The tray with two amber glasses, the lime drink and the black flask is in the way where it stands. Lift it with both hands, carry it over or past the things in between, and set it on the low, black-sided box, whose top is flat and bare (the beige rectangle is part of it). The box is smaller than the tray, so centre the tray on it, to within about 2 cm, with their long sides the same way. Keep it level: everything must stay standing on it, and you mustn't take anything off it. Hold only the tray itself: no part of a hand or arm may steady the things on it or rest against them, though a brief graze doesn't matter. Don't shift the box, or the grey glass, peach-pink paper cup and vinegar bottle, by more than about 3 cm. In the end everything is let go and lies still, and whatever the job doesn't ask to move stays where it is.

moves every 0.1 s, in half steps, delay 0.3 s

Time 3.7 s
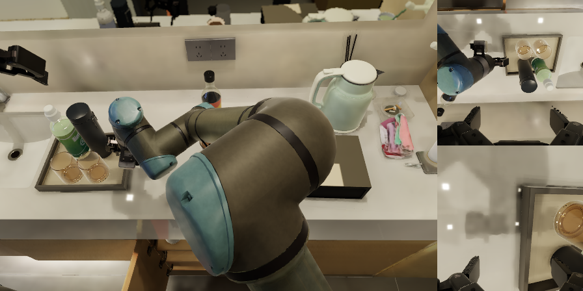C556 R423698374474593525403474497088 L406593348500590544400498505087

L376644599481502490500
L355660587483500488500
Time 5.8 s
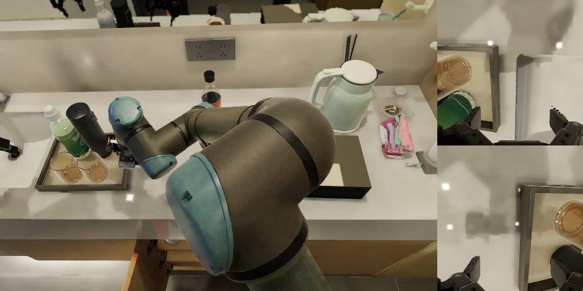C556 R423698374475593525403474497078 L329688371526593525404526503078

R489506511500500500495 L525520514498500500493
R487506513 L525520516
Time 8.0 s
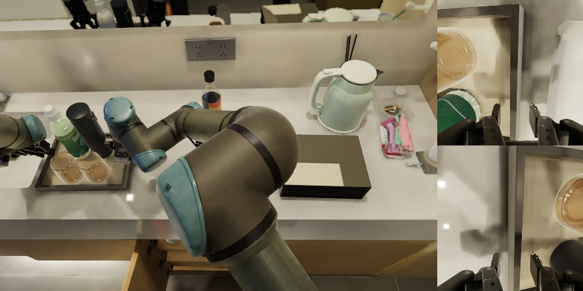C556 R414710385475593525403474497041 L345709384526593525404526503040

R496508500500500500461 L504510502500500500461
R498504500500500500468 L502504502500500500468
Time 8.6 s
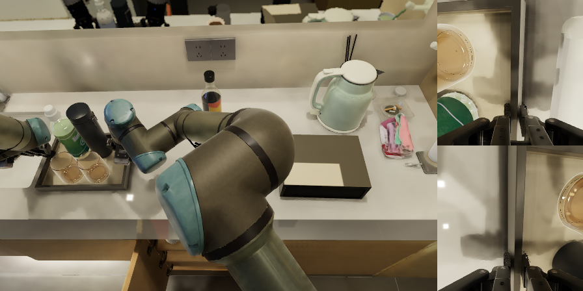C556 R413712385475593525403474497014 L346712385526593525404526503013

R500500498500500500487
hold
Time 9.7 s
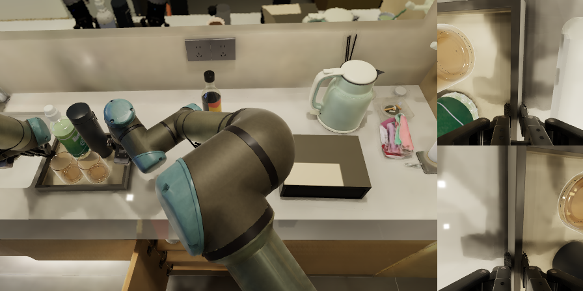C556 R414712385475594525403475497014 L346711385526593525403526503013

R498476500 L500480502
R498486502 L500488502
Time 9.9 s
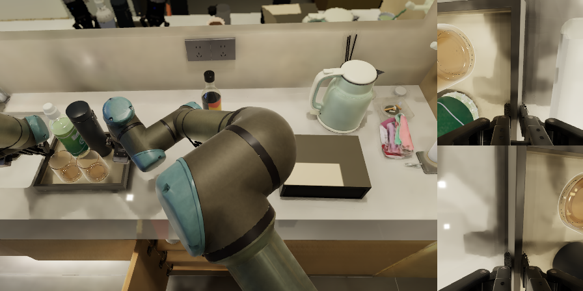C556 R414710385475594525403475497014 L346709385526593524403526503013

R498492502 L500496502
R498492502 L500496502
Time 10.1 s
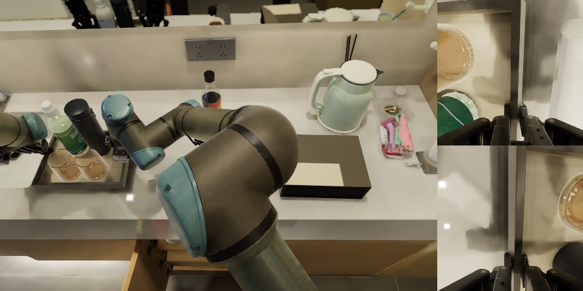C556 R414707385475594525403475497014 L346707385526593525403526503013

R498492502
R498492502
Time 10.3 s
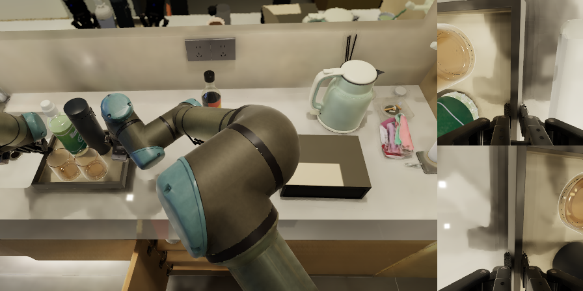C556 R414707385475594525403475497014 L346706385526593525403526503013

R498494500
R498494500
R498496500
hold
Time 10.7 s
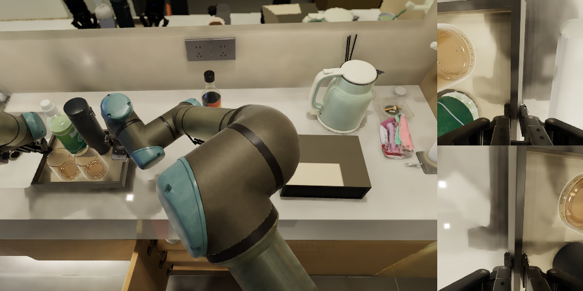C556 R414707385475594525403475497014 L346706385526593525403526503013

hold
hold
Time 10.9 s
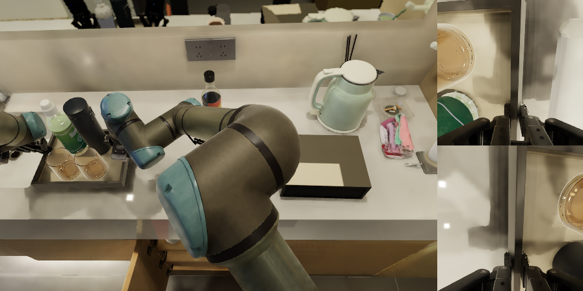C556 R414706385475594525403475497014 L346706385526593525403526503013

R498486500 L500488500
R498472500 L500474500
R512456499 L512458499
R524450498 L524452498
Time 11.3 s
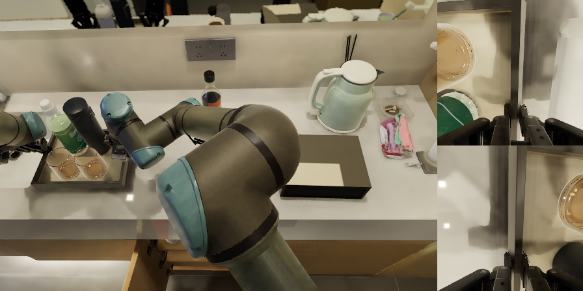C556 R414706385475594525403475497014 L346706385526593525403526503013

R551442495 L553444495
R567440494 L569442492
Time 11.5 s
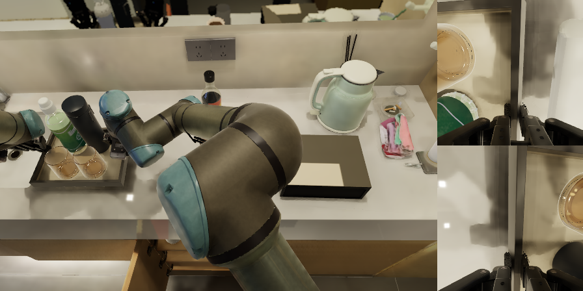C556 R414703385475593525403475497014 L346703385526593525403526503013

R589434492 L591436490
R597434491 L599436491
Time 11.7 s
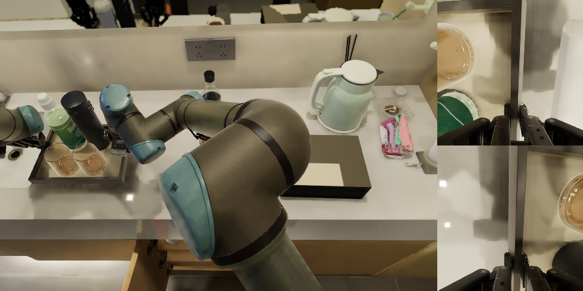C556 R416698385475593525403475497014 L349698385526593525403526503013

R605432490 L607434490
R605432490 L607436490
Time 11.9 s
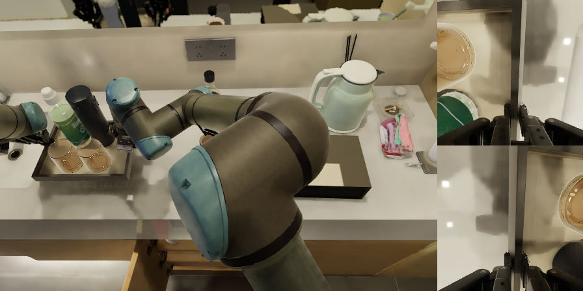C556 R423693384475593525403475497014 L356692384526593525403526503013

R605432492 L607434490
R605432490 L607436492500502500490
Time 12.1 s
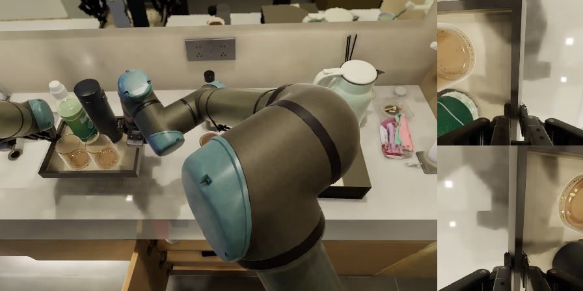C556 R433686383475594525403475497014 L365686384526593525403526503013

R605432490500502502490 L607436492
R606434488 L607436492
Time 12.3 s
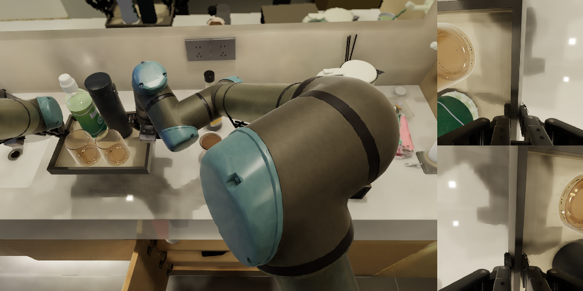C556 R443680383475593525403475497014 L375680383526593525403526503013

R605434490 L607436490
R606434488 L607436490498502500490
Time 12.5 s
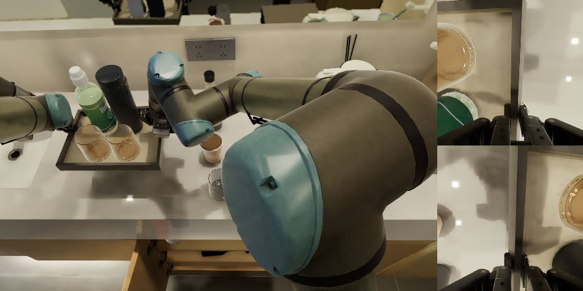C556 R453674382475593525403475497014 L385674382526593525403526504013

R604434487500502500490 L607436492
R604434487 L605436492
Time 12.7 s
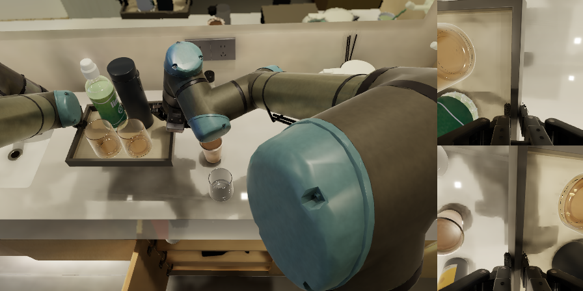C556 R462668381474593525403474498014 L395668382526593525404526504013

R603434489 L605436492500502500490
R604436487 L605436492
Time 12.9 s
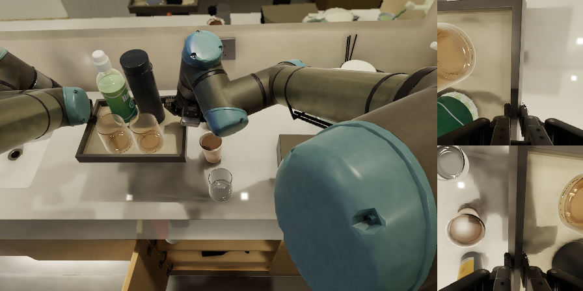C556 R472662380475593526403474498014 L405661381526593525404526504013

R591444490 L595442493
R581450489500502500490 L583448496
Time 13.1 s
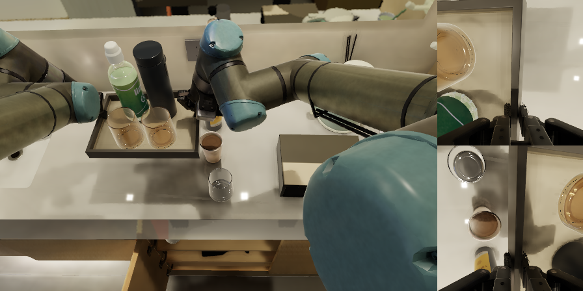C556 R482655379475593526403474499014 L414655380526593524404526505013

R561462492 L562460498
R549470492 L552468499500502500490
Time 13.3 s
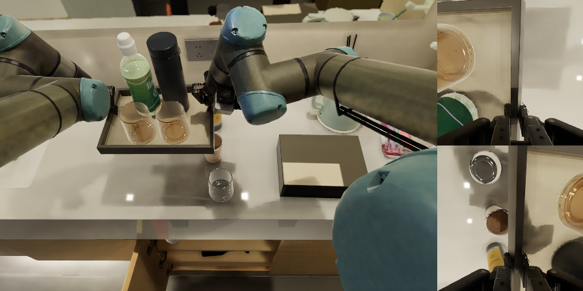C556 R492649378475593526403474499014 L424650379527593524404526505013

R535482495 L538478499
R533488495 L534484499
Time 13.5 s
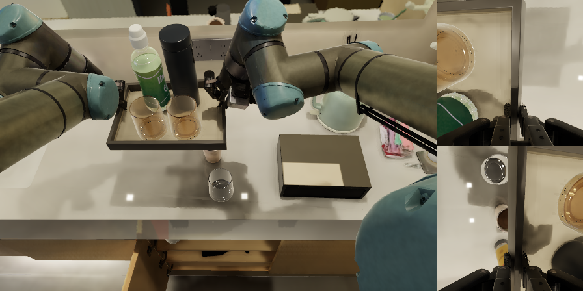C556 R499645377475593526403474500014 L431645379527593524404526505013

R529492495 L530488499
R529494495 L530492499
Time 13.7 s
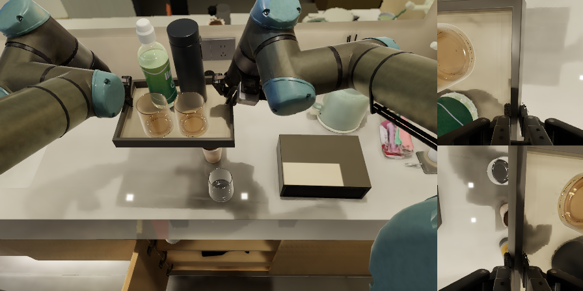C556 R503642377475593526403474500014 L435642379527593524404526506013

R529498495 L530494499
R529504495 L532500499
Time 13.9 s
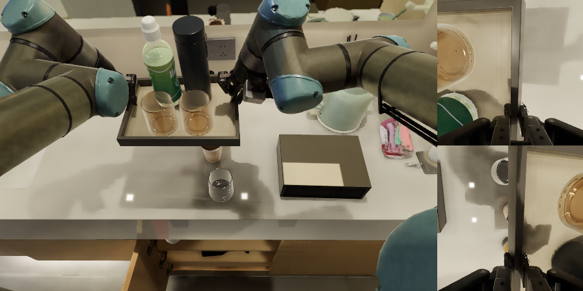C556 R506641377475593527403474500014 L438641378527593524404526506013

R529506495 L532504499
R529510495 L532506501
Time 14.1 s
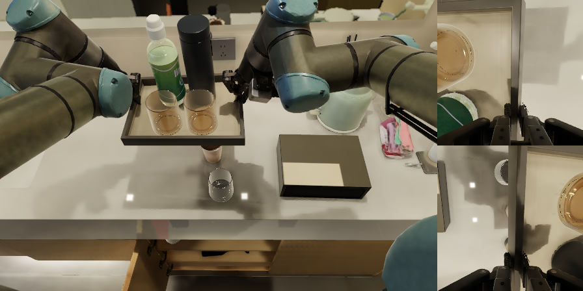C556 R509640376475593526403474500014 L441640378527593524404526506013

R528512497 L532510499500502500490
R528516497498502500490 L530514499
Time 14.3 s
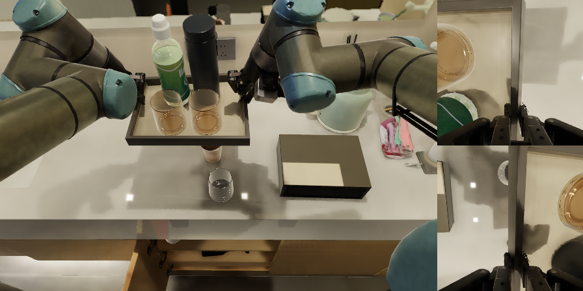C556 R512640376475593526403474500014 L444640378527593524404526506013

R526516496 L530518499
R527518494 L530518499
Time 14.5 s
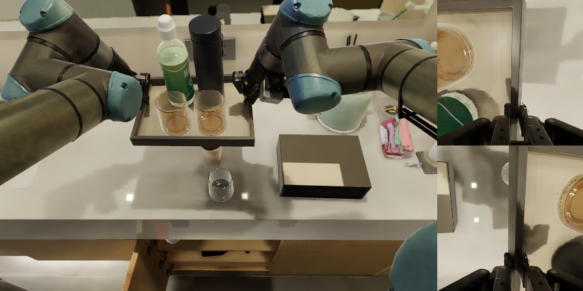C556 R514641376475593526403474500014 L447641378527593524404526506013

R528516497 L530518499
R526516496 L530518499
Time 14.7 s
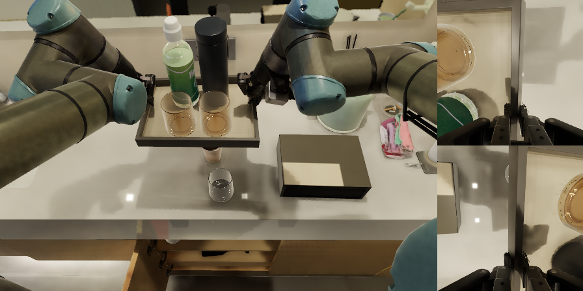C556 R517642375476593526403475501014 L449642378527593524404526507013

R526516496 L530518499
R527518494 L528518499
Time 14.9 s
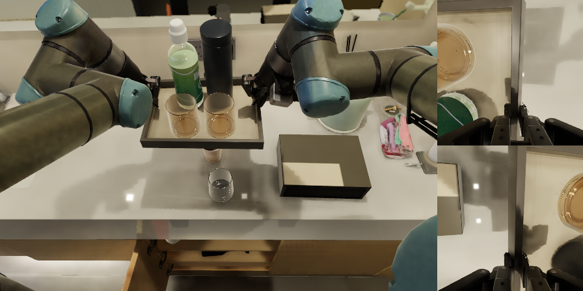C556 R520643375476594526403475501014 L452643378527593524404526507013

R527516494 L528516499
R526516496 L530516499
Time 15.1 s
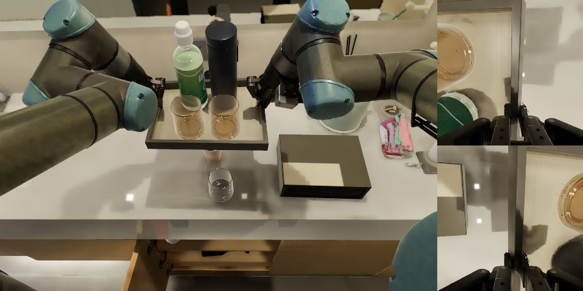C556 R523644375476594526403475501014 L455645377527593524404526507013

R526516496 L530518499
R526518496 L530518497
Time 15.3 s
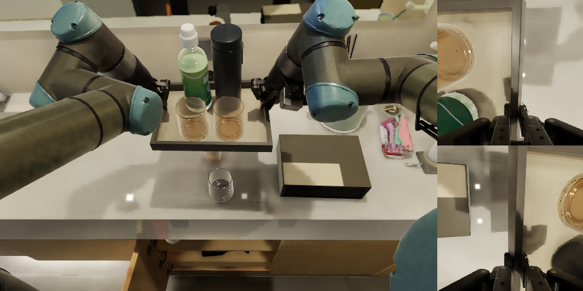C556 R525646375476594526403475501014 L457646377527593524404526507013

R527518494 L530518497500502500490
R526518496 L530518499
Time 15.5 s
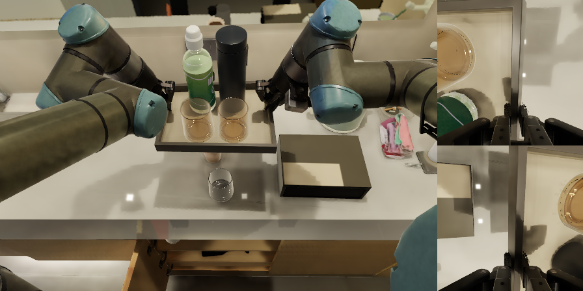C556 R528647374476594526403475501014 L460647377527593524404526507013

R526516496 L530518499
R526516496 L528518499
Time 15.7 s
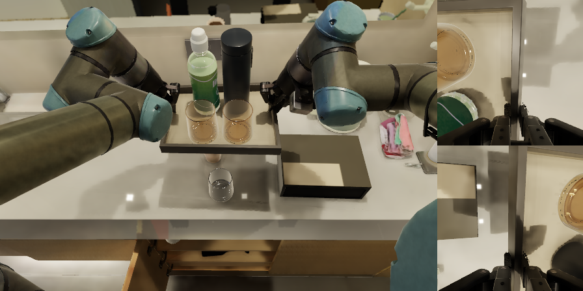C556 R531648374476594526403475501014 L463648377527593524404526507013

R527516494 L528518497
R527518494500502502490 L528518499
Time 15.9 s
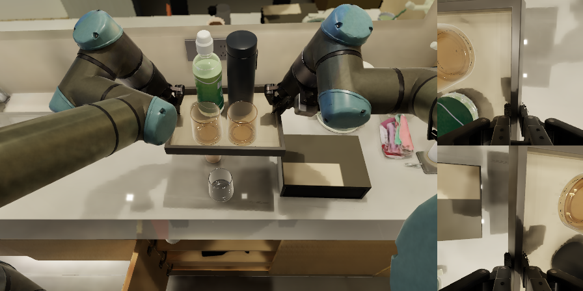C556 R533650374476594526403475501014 L465650377527593524404526508013

R526518496 L528518499
R526518496 L528518499
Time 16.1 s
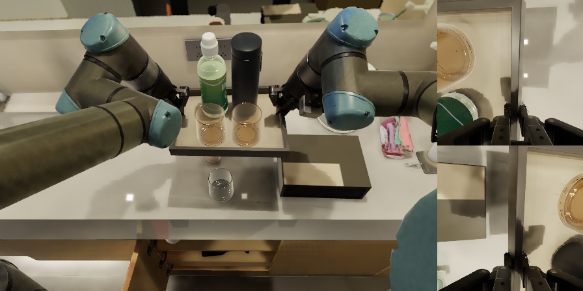C556 R536651374476594526403475501014 L468651376527593524404526508013

R528516497 L530518499
R528518497 L530518499
